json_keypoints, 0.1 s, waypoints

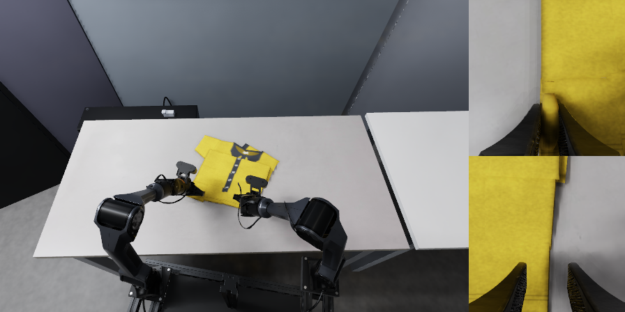R 272 -96 46, 46 -18 -87, -34 -94 2, 34. L 351 170 25, 45 -19 -87, -38 -93 1, 12. Camera -136 -2 1013, 54 -1 -84, -3 -100 -1
{"right": {"points": [216.8, -74.3, 150.5, 281.4, -71.0, 45.9, 262.7, -122.0, 46.8]}, "left": {"points": [297.7, 193.6, 129.6, 345.3, 155.8, 24.9, 357.3, 185.1, 24.6]}}

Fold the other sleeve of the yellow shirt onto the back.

{"right": {"points": [217.2, -72.6, 145.7, 282.8, -68.2, 41.7, 263.9, -118.9, 41.7]}, "left": {"points": [298.9, 193.7, 128.9, 348.1, 161.1, 23.9, 355.7, 179.6, 23.6]}}
